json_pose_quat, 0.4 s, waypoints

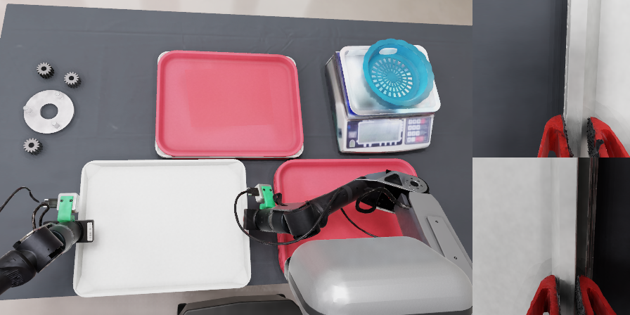R 266 47 75, 14 33 -93, -3 -94 -34, 7. L 277 485 74, 28 0 -96, -2 -100 -1, 10. Camera 183 206 1010, 27 -14 -95, -7 -99 13
{"right": {"position": [0.266, 0.047, 0.075], "rotation": [0.171, -0.982, 0.025, -0.069], "gripper": 0.007}, "left": {"position": [0.277, 0.485, 0.074], "rotation": [0.002, -0.990, 0.012, -0.141], "gripper": 0.010}}

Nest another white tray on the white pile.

{"right": {"position": [0.265, 0.048, 0.067], "gripper": 0.000}, "left": {"position": [0.276, 0.485, 0.068], "rotation": [0.000, -0.990, 0.011, -0.141], "gripper": 0.000}}
